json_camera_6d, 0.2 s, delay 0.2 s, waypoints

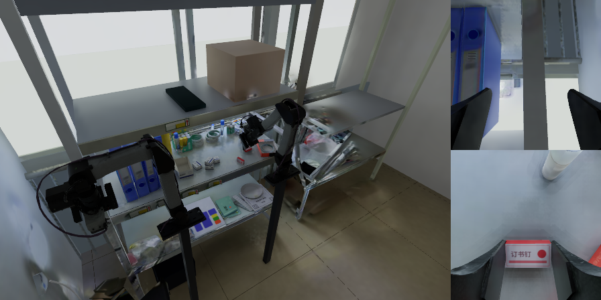R 142 -21 1545, -39 31 87, 80 -35 49, 51. L -501 185 892, -27 48 83, -85 28 -44, 87. Camera 901, 0 -82 -58
{"right": {"position": [0.142, -0.021, 1.545], "rotation": [-0.450, -0.886, 0.110, 0.803, -0.347, 0.485], "gripper": 0.051}, "left": {"position": [-0.501, 0.185, 0.892], "rotation": [0.448, 0.830, -0.331, -0.852, 0.283, -0.441], "gripper": 0.087}}

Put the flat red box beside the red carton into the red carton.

{"right": {"position": [0.179, -0.067, 1.519], "rotation": [-0.218, -0.968, 0.122, 0.940, -0.175, 0.293], "gripper": 0.040}, "left": {"position": [-0.501, 0.184, 0.891], "rotation": [0.448, 0.831, -0.331, -0.852, 0.283, -0.441], "gripper": 0.087}}
